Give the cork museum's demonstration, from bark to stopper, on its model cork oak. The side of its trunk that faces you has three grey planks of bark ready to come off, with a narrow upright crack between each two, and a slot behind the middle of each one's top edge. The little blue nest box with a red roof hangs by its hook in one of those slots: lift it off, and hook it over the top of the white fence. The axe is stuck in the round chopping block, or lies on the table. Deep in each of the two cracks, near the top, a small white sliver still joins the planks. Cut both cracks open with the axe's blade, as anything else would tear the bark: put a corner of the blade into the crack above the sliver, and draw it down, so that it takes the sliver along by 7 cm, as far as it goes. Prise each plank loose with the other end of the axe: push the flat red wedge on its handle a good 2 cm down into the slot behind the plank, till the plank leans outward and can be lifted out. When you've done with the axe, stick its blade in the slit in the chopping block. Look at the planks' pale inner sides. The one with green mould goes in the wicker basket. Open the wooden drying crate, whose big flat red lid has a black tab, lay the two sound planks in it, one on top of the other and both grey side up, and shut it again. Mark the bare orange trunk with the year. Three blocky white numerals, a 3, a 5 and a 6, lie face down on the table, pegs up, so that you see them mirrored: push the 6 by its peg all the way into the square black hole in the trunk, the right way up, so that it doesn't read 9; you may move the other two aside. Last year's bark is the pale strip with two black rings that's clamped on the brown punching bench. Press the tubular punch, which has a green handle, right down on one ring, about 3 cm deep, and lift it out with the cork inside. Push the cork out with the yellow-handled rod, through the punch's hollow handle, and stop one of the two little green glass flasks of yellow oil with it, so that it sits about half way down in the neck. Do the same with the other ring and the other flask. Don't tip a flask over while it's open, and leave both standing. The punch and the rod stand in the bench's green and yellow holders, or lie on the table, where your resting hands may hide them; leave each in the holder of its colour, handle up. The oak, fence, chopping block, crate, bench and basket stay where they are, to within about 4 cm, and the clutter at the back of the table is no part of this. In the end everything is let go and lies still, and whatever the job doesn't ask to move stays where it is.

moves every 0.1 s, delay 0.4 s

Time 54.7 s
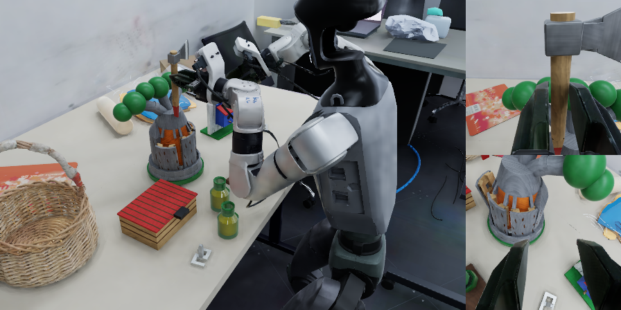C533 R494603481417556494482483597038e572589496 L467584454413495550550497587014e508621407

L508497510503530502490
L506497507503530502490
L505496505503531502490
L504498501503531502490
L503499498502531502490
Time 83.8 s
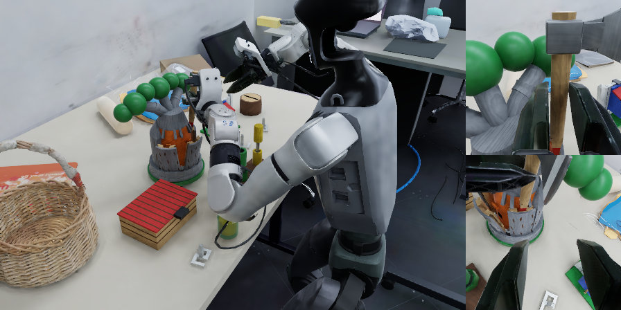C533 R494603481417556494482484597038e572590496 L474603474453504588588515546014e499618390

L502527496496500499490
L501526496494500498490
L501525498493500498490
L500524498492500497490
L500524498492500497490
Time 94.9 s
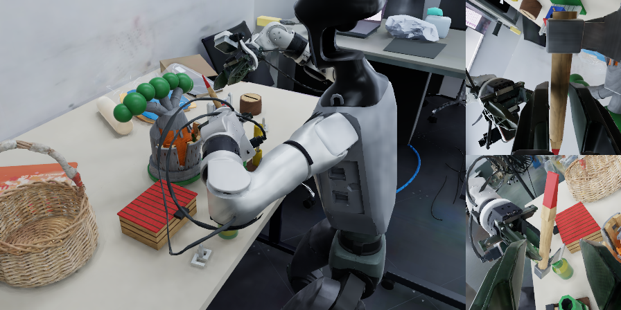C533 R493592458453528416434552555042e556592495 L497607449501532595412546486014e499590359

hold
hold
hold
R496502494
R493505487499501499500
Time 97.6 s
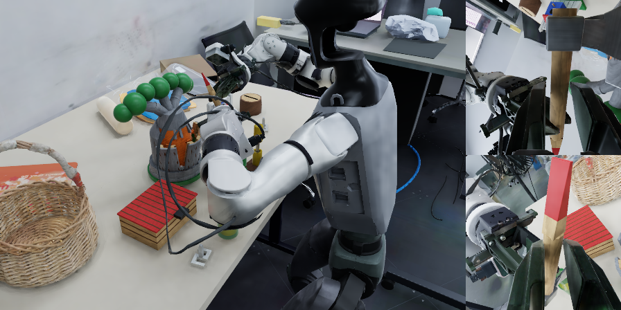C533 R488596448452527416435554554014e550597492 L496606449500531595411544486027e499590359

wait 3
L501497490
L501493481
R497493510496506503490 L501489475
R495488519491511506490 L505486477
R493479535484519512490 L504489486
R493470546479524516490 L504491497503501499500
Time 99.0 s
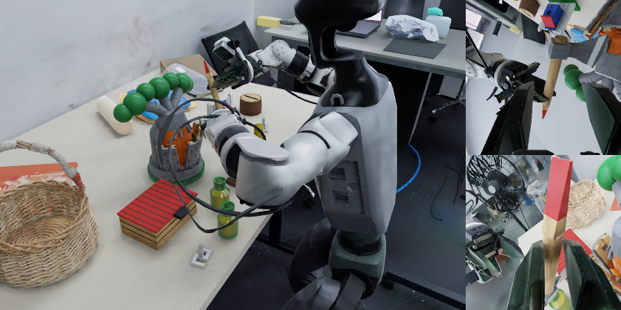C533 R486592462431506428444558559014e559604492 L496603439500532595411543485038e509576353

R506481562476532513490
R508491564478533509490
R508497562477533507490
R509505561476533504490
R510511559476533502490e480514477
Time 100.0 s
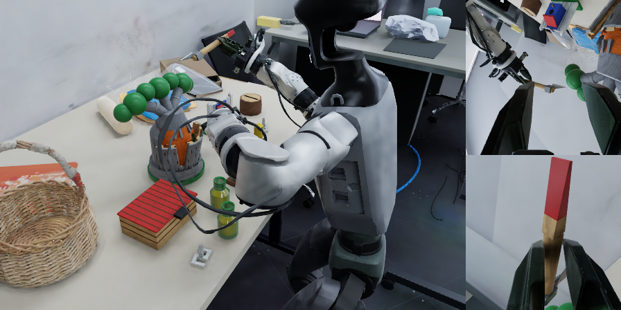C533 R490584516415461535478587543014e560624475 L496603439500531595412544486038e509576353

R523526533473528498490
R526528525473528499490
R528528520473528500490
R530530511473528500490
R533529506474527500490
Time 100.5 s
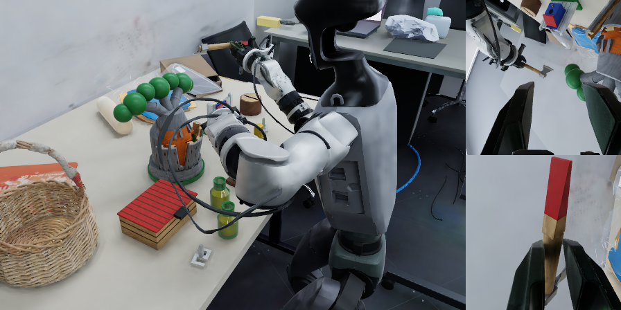C533 R500595538444489582492599508014e549624469 L496603439500531595412544486038e509576353

R535530500474527500490
R536528496474528501490
R537527492475528501490
R539526490476528501490
R532519490481522500490
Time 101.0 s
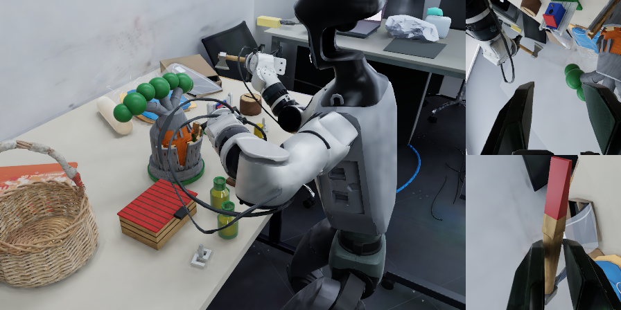C533 R515611546484532593483592465014e538617468 L496603439500531595412544486038e509576353

R524511491486517499490
R511500495495508498490
R502492500501502497490
R497487503504499497490
R496486503505498496490
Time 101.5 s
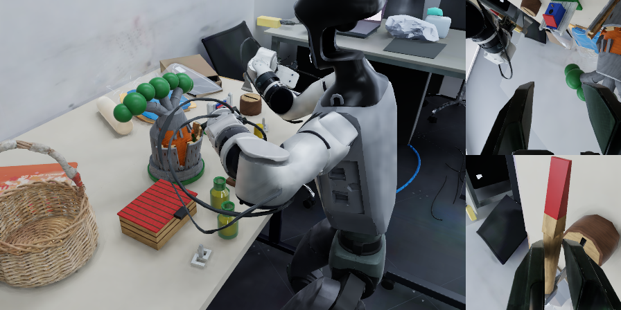C533 R532627541517569571459570442014e534610472 L496603439500531595412544486038e509576353

R496484504506498497490
R496483505506497497490
R496487504505498498490
R498491502503498498490
R500495501
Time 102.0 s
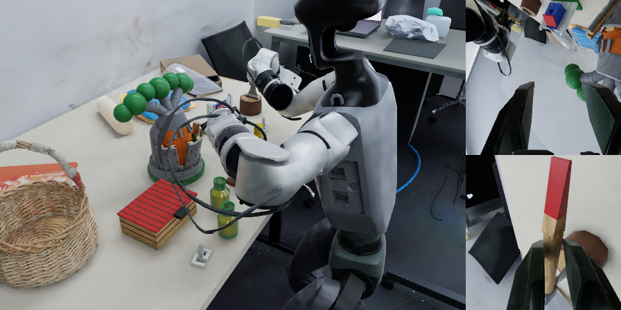C533 R535630540521573565455566440014e533608473 L496603439500531595412544486038e509576353

R500497501
hold
hold
hold
R500504499499500501490
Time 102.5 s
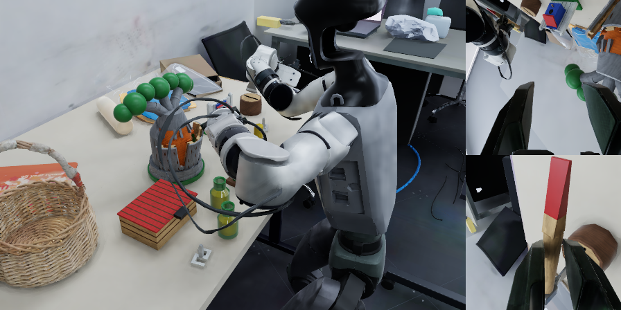C533 R534626541521569569458570442014e533608473 L496603439500531595412544486038e509576353

R499507499498500502490
R499507499
R499505499
R500509499
R500514499
R499518499
R498518498
R499519498
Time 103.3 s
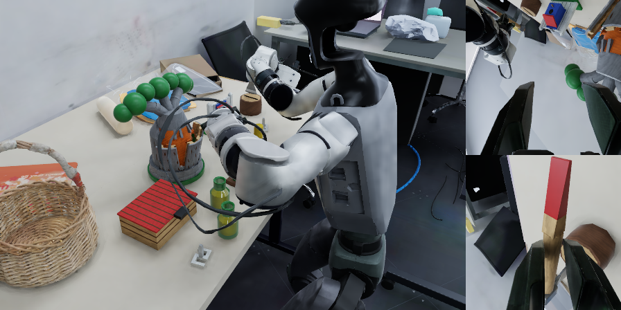C533 R534627541521570568458569442014e533609473 L496603439500531595412544486038e509576353

R499519498
R500513499
R499508499
R500504499
R500504498
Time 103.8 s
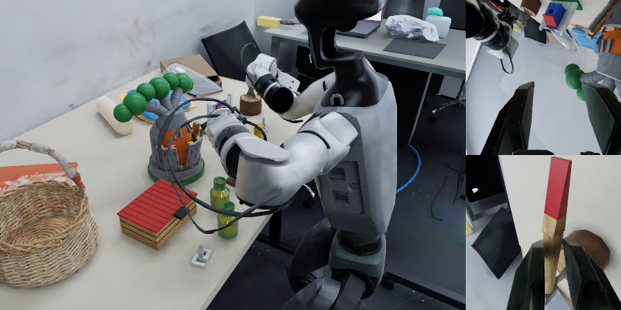C533 R534633541521570568458569442014e534610472 L496603439500531595412544486038e509576353

R500503498
R500503499
R500503499
R500503499
R500503499
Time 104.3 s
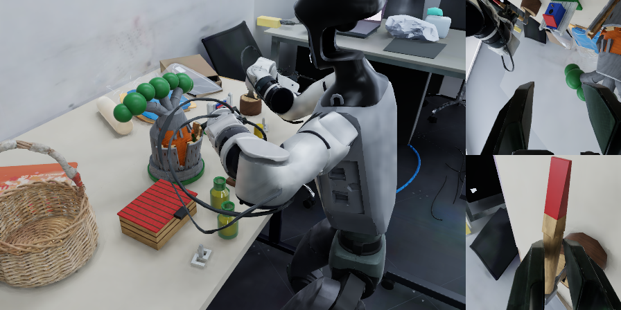C533 R533635541521570568458569442014e534610472 L496603439500531595412544486038e509576353

R500502499
R500502499
R500502499
R500502499
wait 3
R500501499499500499524 L497501501501497494500
R500501499499500499524 L493502503502494489500
R500499500501500499519 L488507506503489478500
R500496502 L484512507503485471500
R498486495 L482514506502483465505
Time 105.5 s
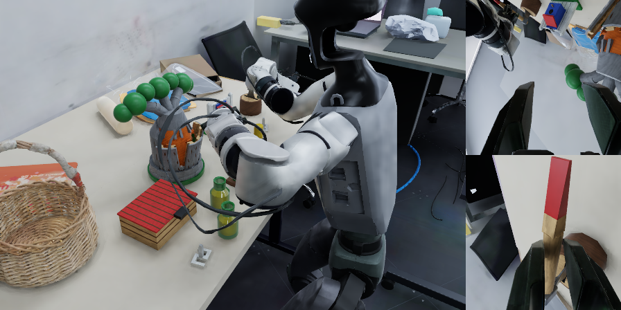C533 R534635540520571568457568441016e534611472 L496603439500531595412545486038e509577353

R495478486 L481515505501483464505
R488471487505493498500 L481515504500483463507
R482470492509485495500 L482514503501483463505
R474475502513474491500 L481513502501484463507
R468478507516467488500 L481513502501484463505
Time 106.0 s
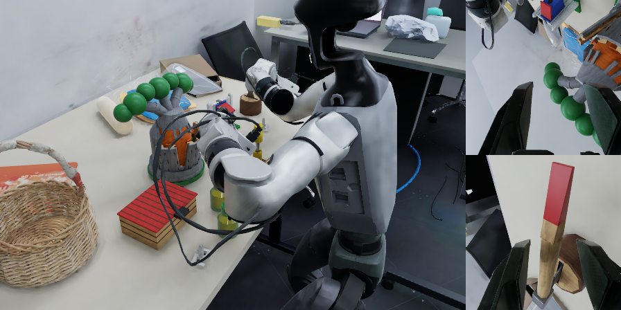C533 R533635538520572566457568440036e534611470 L490605442493527596437574475041e505584354

R463482507517463487500 L482514501500485462507
R459483504517462487500 L482512501500486462505
R457484498517462487500 L481512500501486462507e496517508
R457485494517463486500 L481511500501487462505e496518508
R458486489518463486500 L480510498501487462506
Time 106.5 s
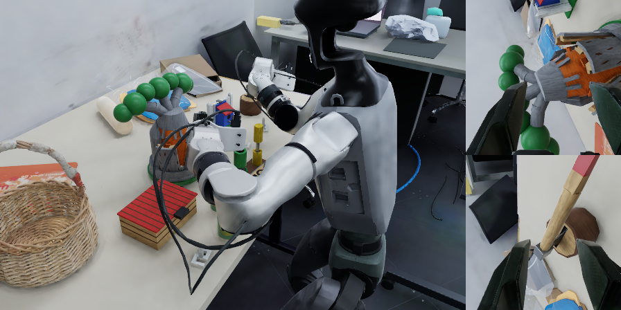C533 R525627537506560580485580442036e537618465 L481611444485531594493594468052e502591357

R458487486518463486500 L480507498502488463500
R459490481518463486500 L481507497502489462500
R460492478517464486500 L481507497502490462500
R462495474516464485500 L481506496502491462500
R464497472516464485500 L481506495502492462500
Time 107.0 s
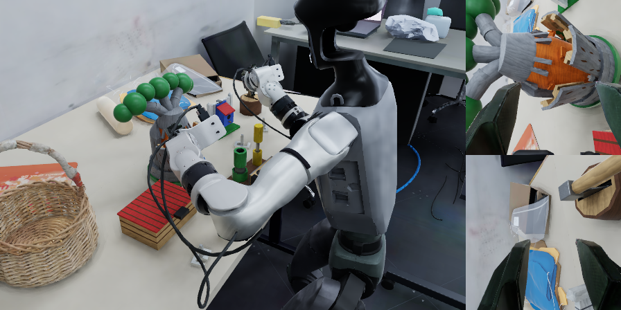C533 R509622537471541587532590469036e547625465 L471619443486540591552581473062e499598361

R467500469515464485500 L483506493502492462500
R469501468514464485500 L484505493502492462500
R471502466513464485500 L488503494502494469500
R474504465512465484500 L490500495502495476500
R477503464512465484500 L495498497502498487500
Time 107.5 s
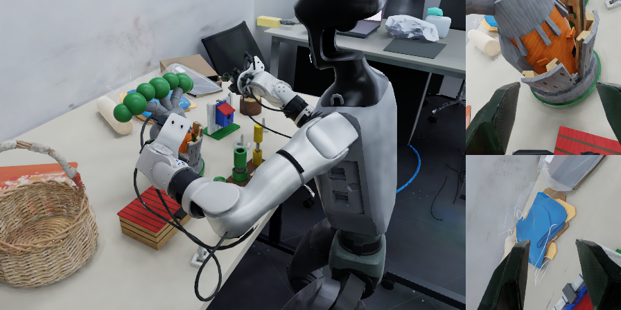C533 R492619527435531570558579519036e556625472 L463625441497543590591538485063e497603366

R479503463511465483500 L498496500502499495500
R483503462510465482500 L500495502
R486503461509466482500 L501494503
R492502460509466482500 L501494502
R495500459508466481500 L501494502
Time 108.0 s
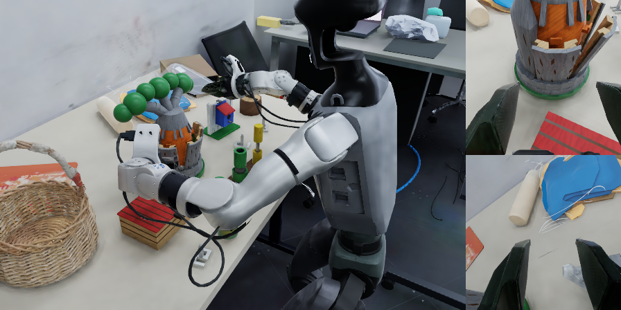C533 R479620511415539535552553567036e558619481 L458628438505541591600501494063e495604371

R500498459508467479500 L501495502
R503498458508468478500 L500496502
R510497459508471476500 L500497501
R514495459508473475500
R515493465506479478500
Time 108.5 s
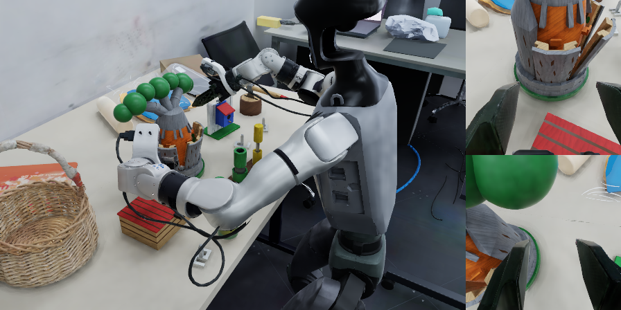C533 R472621492420561498517527595036e551604489 L458628438505540591600500494063e495604371

R515493473504485481500
R509495486501493489500e491478494
R503495494499498496500e498487498
R499494495495500501500
R496491494495500503500
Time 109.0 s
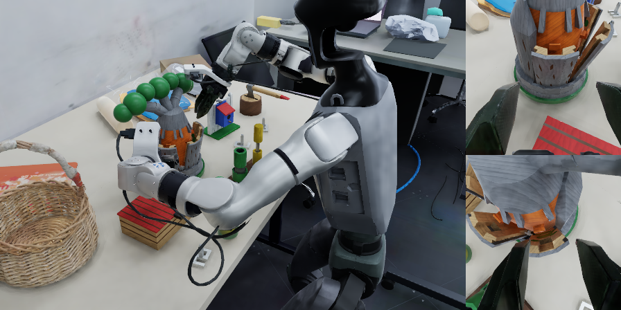C533 R476619473452586481481511598036e538588486 L458627439505540592600501494063e495604371

R495489495496501504500
R495489495496501504500
R496490496496500503500
R498495497
R499497500
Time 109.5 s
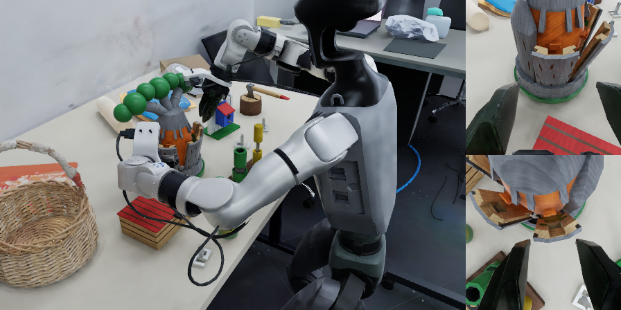C533 R479621471461590482478510597036e536583485 L458627438505540592600501494063e495604371

R499499502
hold
hold
hold
hold
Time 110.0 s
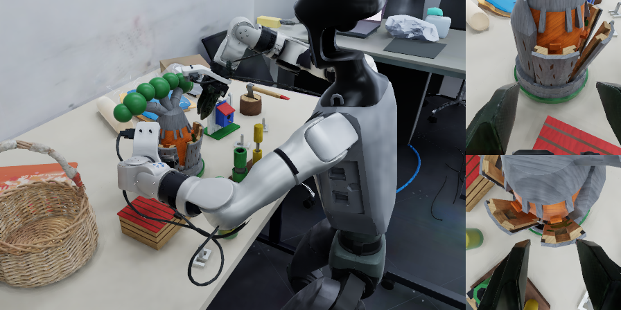C533 R478618470459589478477513597036e536583485 L458627438505540592600501494063e495604371

L501503508
L501506515
L502509521
L502514522
L502514521499500500500
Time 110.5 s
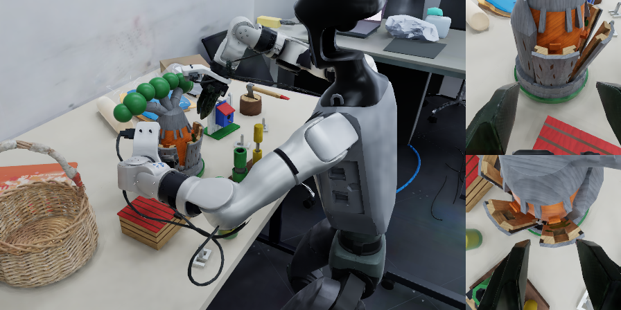C533 R478618470459589478478513597036e536583485 L458627439505540592600501494063e495604372

L502514521
L501510512
L501506505
L501504501498500501460
L501504501499501501460
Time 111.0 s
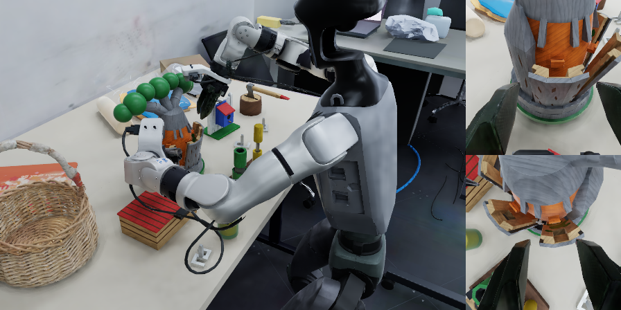C533 R478618470459589479478513597036e536583485 L459629448506537593600500494063e494606377

L502504501499501500460
L501504501499501500460
L501503501498501500460
L501503501498500500460
L501503500
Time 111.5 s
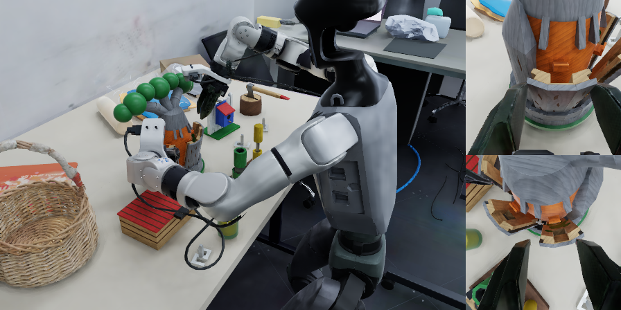C533 R478618470459589479478513597036e536583485 L459630450505537593600500494049e493607380

L501503500
L501503500
L501503500
L501503499
L501503499
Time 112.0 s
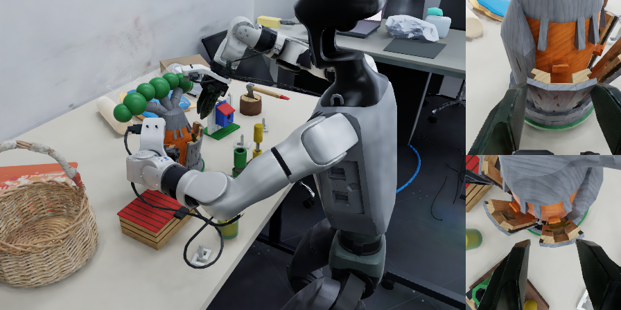C533 R478618470459589479478513597036e536583485 L459630450506538592600501494049e493607380

L501503499
L501503499
R500501500498497505500 L500494497
R499502500497493509500 L500484495
R510505496495485515508 L500475494
R519506491494478519508 L498468493501501500490
R535501484495470519519 L502475493501504507490
R542491477497464519516 L508484493500507514490
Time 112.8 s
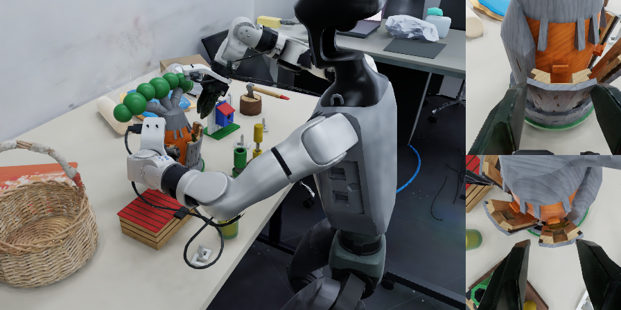C533 R478618471457587477476514596036e538584486 L459630450505539592600501494049e493607379

R551484475499462514520 L517489493499511525490
R555480475500461509513 L521492492497514533490
R556475478501461504507 L524491493497516538490
R556476483502463500500 L525490494498518540490
R545481488502471498500 L524490494498518540490
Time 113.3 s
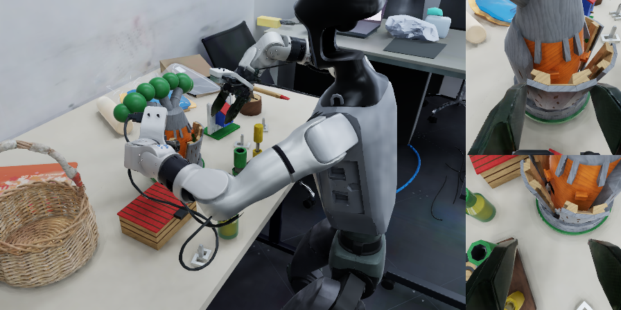C533 R492620469451574454442511581061e558587495 L461623447505543590599510490049e493602374

R536486492501478497500 L524489494499519540490
R520492496500488497500 L524489494499520540490
R508496499500495499500 L525490494499521539490
L524490494500522538490
L523490495500522538490e508493489
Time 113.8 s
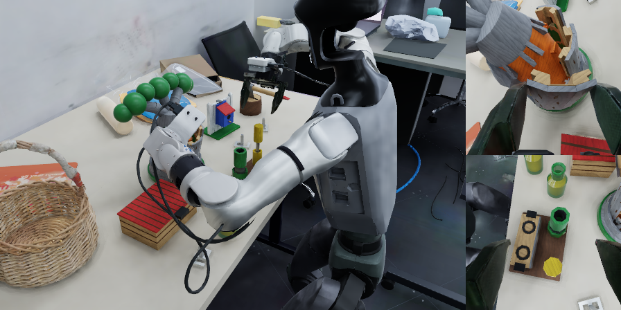C533 R516610462477574437409507541070e572579496 L470620443499551586574558466049e496598365

L523491496501523537490e506496492
L522490498502525537490
L522492501502527536490
L523496502501528534490
L524499503501529532490
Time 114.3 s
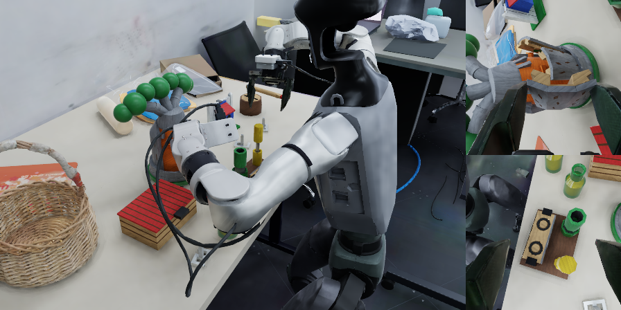C533 R519608462483575436406508534070e573578495 L482618441497552585519584449049e499593360

L524501503501530531490
L524503502500530530490
L523504501499531529490
L522505500497531528490
L520506499496531528490
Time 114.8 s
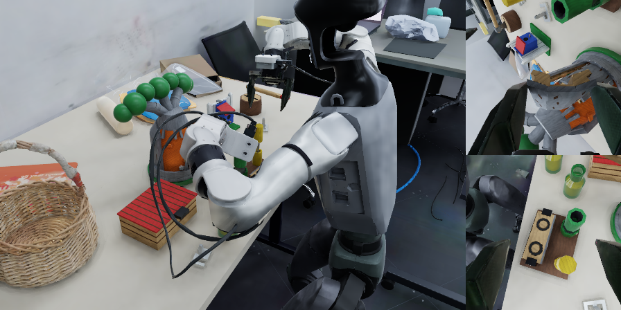C533 R519608462483575436406508534070e573578495 L494616442508551585455578457049e499593360

L519508496494531527490
L518508495493531526490
L517507494492531525490e488496530
L515507493492530525490
L510506493492524521490
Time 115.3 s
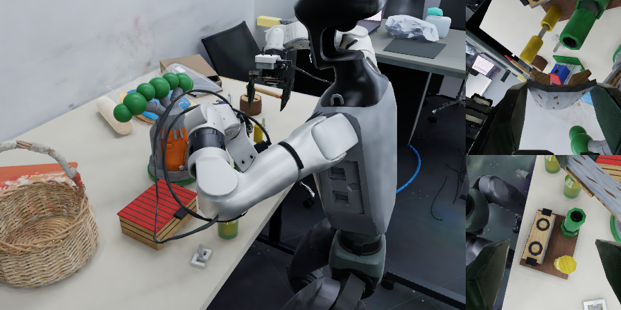C533 R519609462483574435406508534070e573578495 L506617443524560577413548490049e494594368

L506505493493518517490
L502504495495509509490
L499503497498503503490e500493501
L497501500e500495497
L497500502
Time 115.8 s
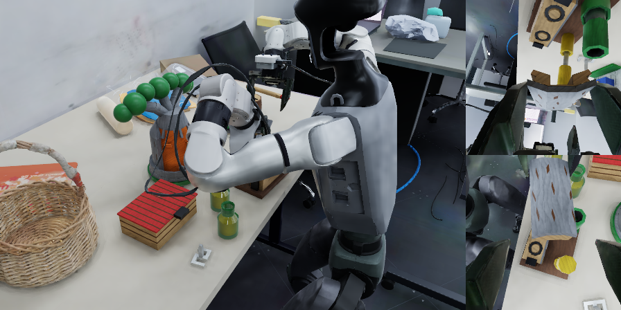C533 R519609462483574435406508534070e573578495 L514619441531576557406516530049e489591380

L498500502
L498499501
L498499501
hold
hold
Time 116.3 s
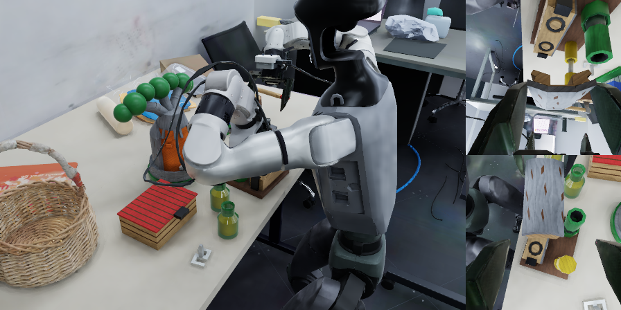C533 R519609462483574435406508534070e573578495 L515620440531579552407512536049e489589381

hold
R499507494498500500500
R498513488497500500500
R498517484497500500500
R499517482496500499500
R499517482496500499500
R499517482496501499500
R501512488
R502506494
